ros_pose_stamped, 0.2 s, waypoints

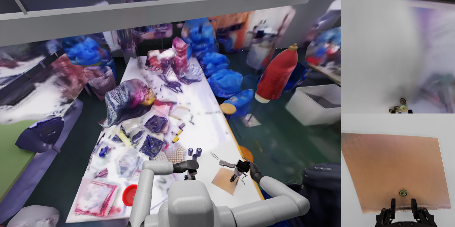R 292 -459 54, 0 0 -100, 72 -69 0, 29. L 318 -99 43, 0 0 -100, -11 99 0, 25. Camera -42 59 1247, 70 -4 -72, -8 -100 -3
right_pose: {position: {x: 0.2919, y: -0.4590, z: 0.0538}, orientation: {x: -0.920, y: -0.391, z: 0.001, w: 0.001}}
right_gripper: {position: 0.0290}
left_pose: {position: {x: 0.3182, y: -0.0992, z: 0.0429}, orientation: {x: 0.056, y: -0.998, z: 0.001, w: 0.003}}
left_gripper: {position: 0.0247}

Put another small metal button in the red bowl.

right_pose: {position: {x: 0.2929, y: -0.4596, z: 0.0614}, orientation: {x: -0.920, y: -0.391, z: 0.000, w: -0.001}}
right_gripper: {position: 0.0296}
left_pose: {position: {x: 0.3183, y: -0.0992, z: 0.0429}, orientation: {x: 0.056, y: -0.998, z: 0.001, w: 0.002}}
left_gripper: {position: 0.0248}
